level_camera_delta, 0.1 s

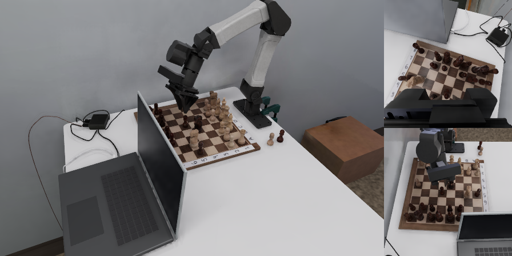R -32 547 804, -40 86 -32, -65 -1 76, 28. Camera 644, 0 62 78, 100 0 0

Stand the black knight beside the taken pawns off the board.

R541478494501505496501
